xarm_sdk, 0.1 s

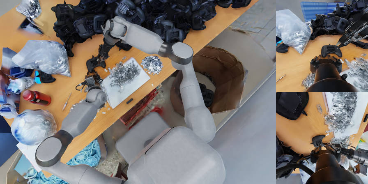R 650 -89 802, 7 60 -80, -90 38 20, 23. L 656 -19 743, 73 -25 -64, -32 -95 0, 30. Camera 173 -7 1906, 15 -13 -98, -65 -76 0
right.set_servo_cartesian([650.5, -88.8, 801.6, 166.0, 34.8, -120.7])
right.set_gripper_position(227)
left.set_servo_cartesian([656.4, -18.9, 742.6, -179.7, -50.4, -19.2])
left.set_gripper_position(294)

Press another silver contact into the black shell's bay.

right.set_servo_cartesian([596.8, -107.1, 819.5, 162.7, 28.1, -130.0])
right.set_gripper_position(173)
left.set_servo_cartesian([656.3, -19.1, 742.6, -179.8, -50.3, -19.0])
left.set_gripper_position(196)
